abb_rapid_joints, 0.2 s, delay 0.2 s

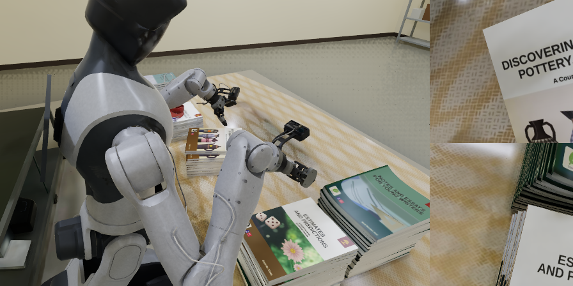R joints -69 -48 83 -136 -57 25 80, 454 -241 317, 81 11 -57, 16 -99 3, 121. L joints 65 -60 -94 -101 58 -44 -71, 523 331 214, 62 -23 -75, -64 -70 -32, 121. Camera -58 -752 853, 35 76 -54, 91 -42 0
T_ROB_R: MoveAbsJ [-68.8,-48.2,82.9,-135.9,-56.9,24.7,79.6], vmax, fine, tool0;
T_ROB_R: g_MoveTo 120.6;
T_ROB_L: MoveAbsJ [64.9,-60.4,-93.9,-100.5,58.1,-43.8,-71.3], vmax, fine, tool0;
T_ROB_L: g_MoveTo 120.6;

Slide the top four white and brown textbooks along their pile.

T_ROB_L: MoveAbsJ [49.7,-55.2,-77.1,-90.1,58.9,-51.0,-71.3], vmax, fine, tool0;
